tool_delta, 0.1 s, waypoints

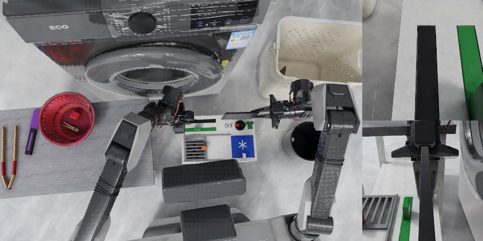R 265 994 196, -86 50 -2, -2 -1 100, 6. L 28 1095 190, 50 86 2, 2 1 -100, 9. Camera 1400, 0 99 17, 100 0 0

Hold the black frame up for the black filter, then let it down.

R500500500499500500494 L512500479501499500491
